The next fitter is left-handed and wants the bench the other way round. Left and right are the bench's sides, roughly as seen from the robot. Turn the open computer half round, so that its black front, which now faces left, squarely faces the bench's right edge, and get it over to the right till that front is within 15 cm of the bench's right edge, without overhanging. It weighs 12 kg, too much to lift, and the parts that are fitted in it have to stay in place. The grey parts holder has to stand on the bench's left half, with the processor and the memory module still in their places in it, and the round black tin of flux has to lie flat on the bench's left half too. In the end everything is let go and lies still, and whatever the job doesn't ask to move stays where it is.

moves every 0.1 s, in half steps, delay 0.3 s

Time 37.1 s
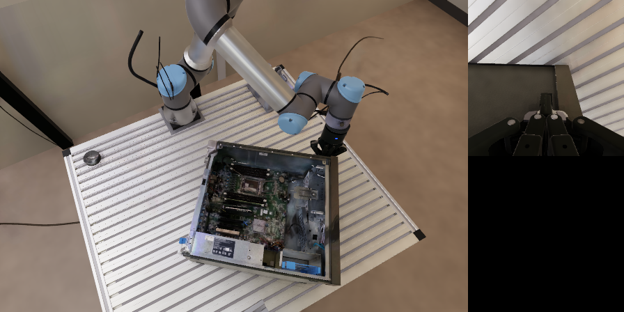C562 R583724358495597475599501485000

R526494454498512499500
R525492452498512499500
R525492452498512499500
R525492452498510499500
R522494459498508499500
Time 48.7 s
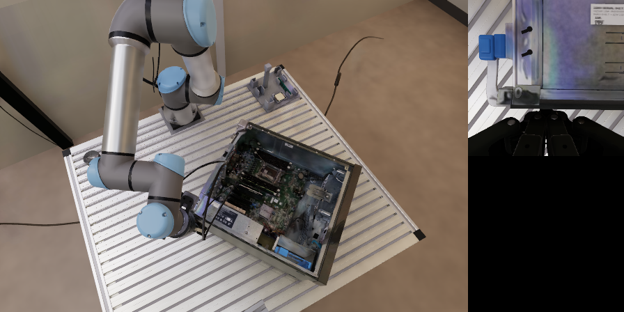C562 R467722303512596525589501455000

R511500556500510500500
R511500556500510500500
R511500549500508500500
R511500549502508501500
R511500549502508501500
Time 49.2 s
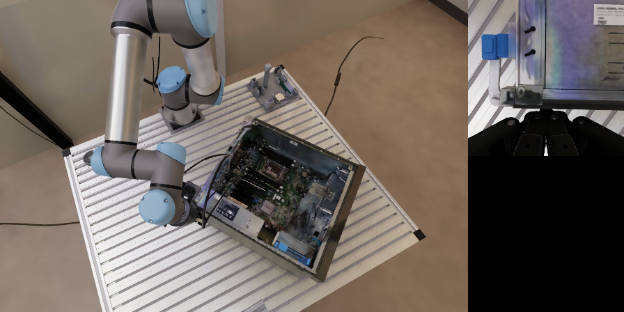C562 R468722310513596524587500450000

R512500552503508499500
R514500554501508498500
R515500555501510498500
R515500555501510498500
R513500550500508500500
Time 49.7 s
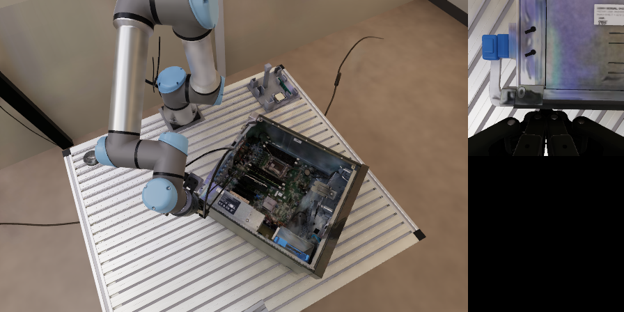C562 R469722317514596524585501447000

R513500550500508500500
R515502551500508500500
R517502551500508500500
R518502554503508499500
R520502555503510499500
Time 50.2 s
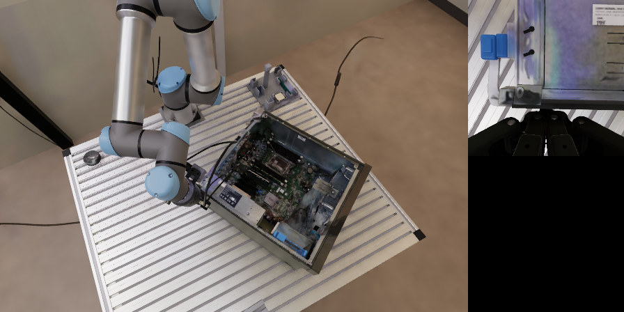C562 R471722324515596523582501443000

R520500555501510498500
R521500553501508498500
R521500551500508500500
R521500551500508500500
R523500552500508500500
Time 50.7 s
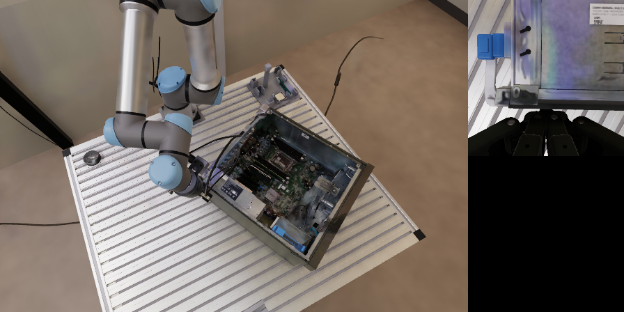C562 R473722331517596522579501438000

R522502553501510498500
R522502553501510498500
R522502553501510498500
R520500548501508498500
R522500549500508500500
